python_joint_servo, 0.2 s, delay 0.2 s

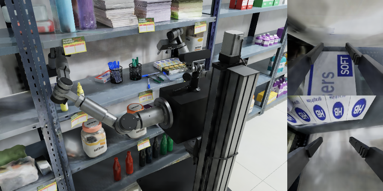R joints -8 121 -96 67 -25 -108 19, 726 -219 99, 72 -6 -69, 8 100 0, 64. L joints -46 47 40 -57 -112 68 -14, 726 595 30, 58 7 -81, 13 -99 0, 52. Torso joints 311. Base. Camera -654 662 638, 77 -40 -49, -46 -89 0
right.servo_j([-0.143, 2.110, -1.670, 1.164, -0.442, -1.890, 0.332])
right.gripper.move(0.064)
left.servo_j([-0.803, 0.829, 0.705, -0.992, -1.950, 1.186, -0.248])
left.gripper.move(0.052)
torso.move(0.311)
base.move(0.000, 0.000, 0.000)

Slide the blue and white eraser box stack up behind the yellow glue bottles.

left.servo_j([-0.806, 0.863, 0.705, -0.925, -1.996, 1.294, -0.208])
